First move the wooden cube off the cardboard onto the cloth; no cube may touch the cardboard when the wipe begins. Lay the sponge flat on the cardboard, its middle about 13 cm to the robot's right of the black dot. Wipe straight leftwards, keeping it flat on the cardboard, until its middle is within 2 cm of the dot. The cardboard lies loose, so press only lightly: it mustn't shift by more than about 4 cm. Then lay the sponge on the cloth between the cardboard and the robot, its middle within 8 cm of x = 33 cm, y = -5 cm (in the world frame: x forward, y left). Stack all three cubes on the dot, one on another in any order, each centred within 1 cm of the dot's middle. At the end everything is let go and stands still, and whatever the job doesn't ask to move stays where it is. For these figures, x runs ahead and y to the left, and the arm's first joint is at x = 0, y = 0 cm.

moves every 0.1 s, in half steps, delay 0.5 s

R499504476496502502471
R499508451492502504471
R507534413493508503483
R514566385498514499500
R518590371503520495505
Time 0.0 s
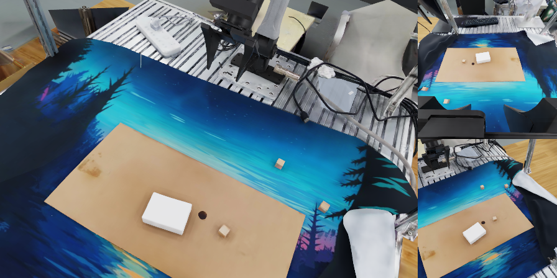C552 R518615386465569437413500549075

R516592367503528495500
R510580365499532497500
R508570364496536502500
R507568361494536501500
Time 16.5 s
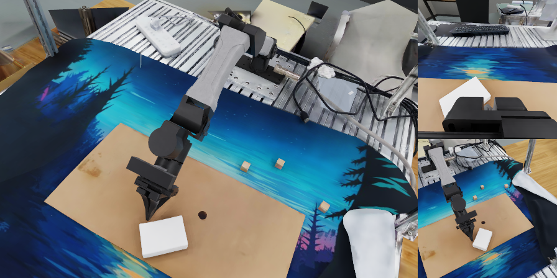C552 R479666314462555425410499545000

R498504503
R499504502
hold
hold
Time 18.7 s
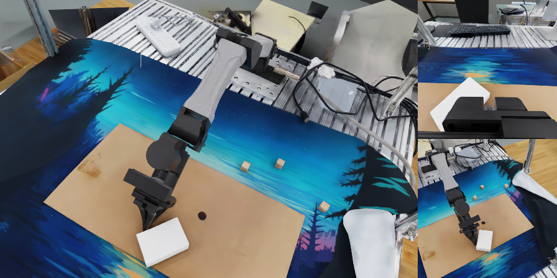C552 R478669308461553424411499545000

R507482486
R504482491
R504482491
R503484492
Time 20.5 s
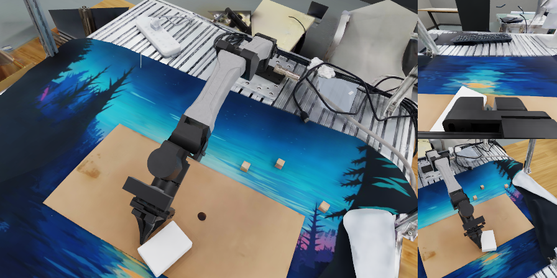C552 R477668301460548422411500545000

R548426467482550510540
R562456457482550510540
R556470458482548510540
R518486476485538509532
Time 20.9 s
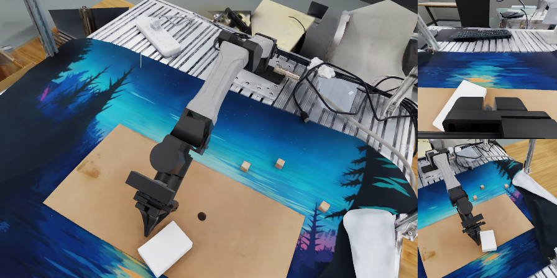C552 R479665305460551424411500546000

R487514501491532506521
R461522520498526503500
R456514519498520503500
R466504511496512502500
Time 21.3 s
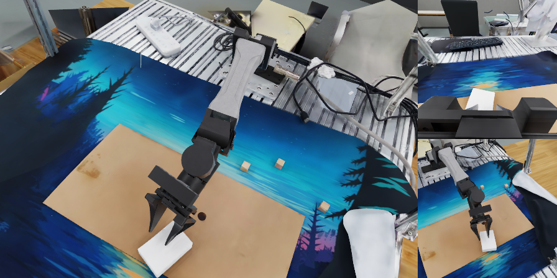C552 R489657299445545430421499561048

R475496505496508502500
R481494504496506502500
R482494502496506502500
R482494502496504502500
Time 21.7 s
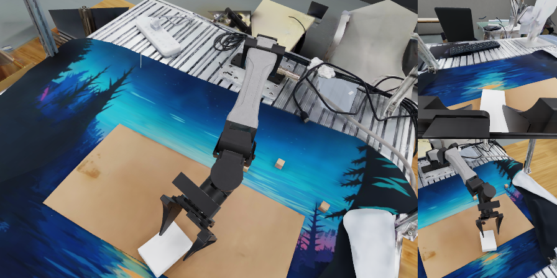C552 R494657297436541435428499570070

R486494500
R491494499
R498494496
R502496497
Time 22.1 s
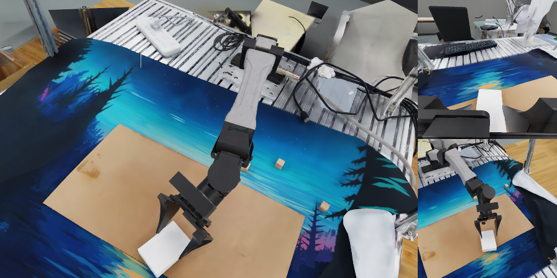C552 R492658298435541437430499571070

R505498496
R506500499
R506500499
R506500499
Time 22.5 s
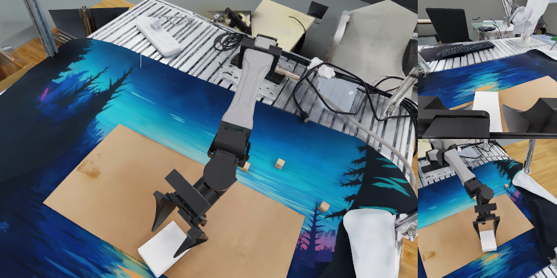C552 R489658298433540438432499573070

R503502499
hold
R503502499
R505500496
R505500496
hold
R503504499
R503506502
R503506502
R503506502
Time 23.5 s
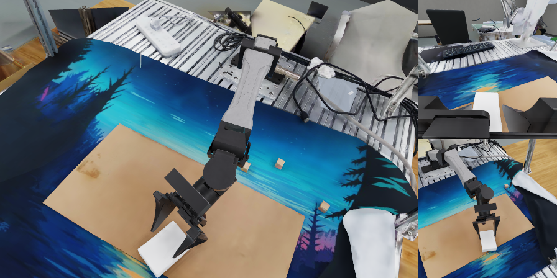C552 R489657298433539437432500573070

R503506502
R503506502
R503506502
R502504501
R502504501
R503502499
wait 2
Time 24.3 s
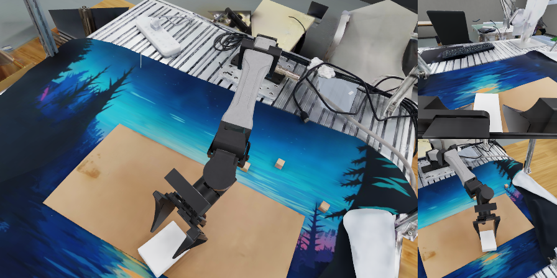C552 R489657298432539437432500573070

hold
hold
hold
hold
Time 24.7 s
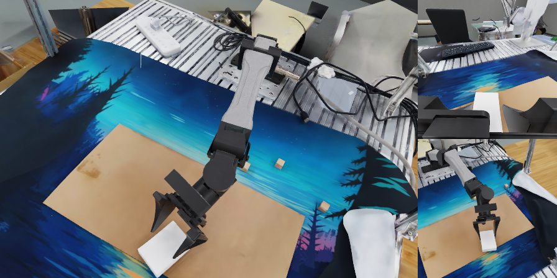C552 R489658298433539437432500573070

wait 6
R498504499497502501500
R498510496
R498520496
R499526494
R499526494
R499524494
R499524497
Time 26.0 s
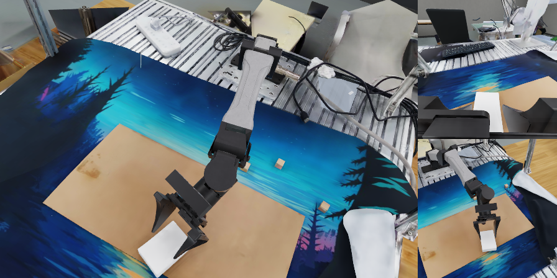C552 R490658298432539438432499573070

R500528500
R502526501
R502520501
R502514501
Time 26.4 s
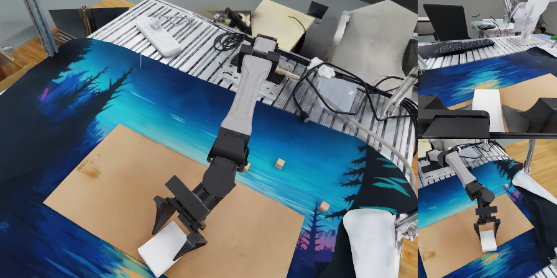C552 R489662298432540438432499574070

R502510501
R502510501
R502510501
R502508501
